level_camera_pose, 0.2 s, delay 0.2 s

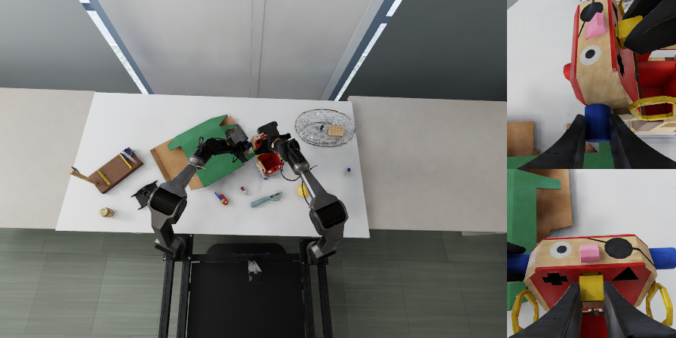R 83 920 438, -28 82 50, 88 0 48, 17. L -2 946 431, 63 68 36, 48 1 -87, 20. Camera 1108, 3 95 32, 100 -3 0
R521730360472582550588500548017 L500736358563568536548501413020

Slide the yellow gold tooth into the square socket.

R520730361472581551588499548003 L500736357564569535547501412000
